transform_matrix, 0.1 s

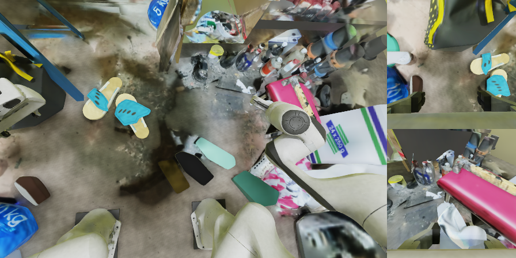R 461 -485 252, 44 -39 -81, -53 -84 12, 30. L 380 400 282, -1 0 -100, 69 -73 -1, 78. Camera 235 -3 851, 22 -21 -95, -4 -98 21
right matrix: 0.725 -0.534 0.436 0.461 -0.379 -0.837 -0.394 -0.485 0.575 0.121 -0.809 0.252; gripper: 0.030
left matrix: 0.728 0.685 -0.006 0.380 0.685 -0.728 0.004 0.400 -0.002 -0.007 -1.000 0.282; gripper: 0.078

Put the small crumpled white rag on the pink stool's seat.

right matrix: 0.770 -0.366 0.522 0.477 -0.256 -0.928 -0.272 -0.544 0.584 0.076 -0.808 0.301; gripper: 0.027
left matrix: 0.728 0.685 -0.007 0.380 0.685 -0.728 0.004 0.400 -0.002 -0.007 -1.000 0.282
